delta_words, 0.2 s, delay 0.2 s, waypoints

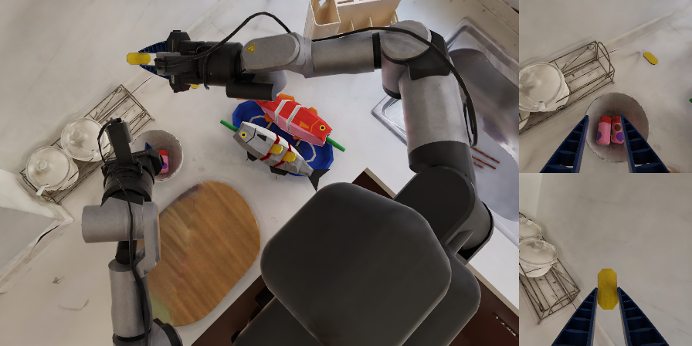R -248 832 430, -94 29 20, 2 -52 85, 25. L -279 917 248, -18 71 68, 97 0 26, 39. Camera 1240, 0 98 21, 100 0 0

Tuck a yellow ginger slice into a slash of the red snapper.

R right 19 up 20 near 47 tipaway 23 ccw 22 tipright 3 close 7 L near 1 tipaway 0 open 1
